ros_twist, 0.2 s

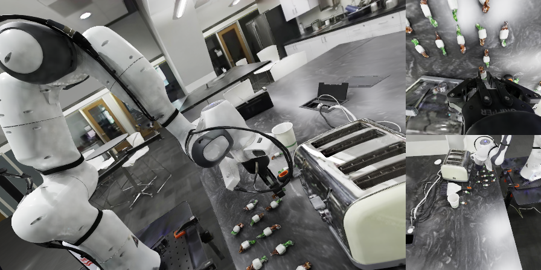R 492 -56 64, 14 -5 -99, 23 97 -2, 23. Camera 309 -533 512, 13 94 -31, 84 -27 -47

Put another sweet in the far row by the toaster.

twist: {linear: {x: -0.061, y: -0.104, z: -0.043}, angular: {x: 0.01, y: -0.01, z: 0.00}}
gripper: {position: 0.000}
